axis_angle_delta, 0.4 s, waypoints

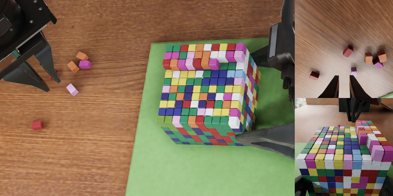R 326 10 28, -2 99 -14, 100 2 0, 81. L 347 248 34, -15 -11 -98, 69 -72 -3, 13. Camera 25 -203 698, 37 41 -83, 18 -91 -37

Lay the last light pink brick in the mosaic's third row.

right gripper: 7.8
left position: 0.7 -0.7 0.2; rotation: -0.71 0.38 0.60 9.0; gripper: 1.3
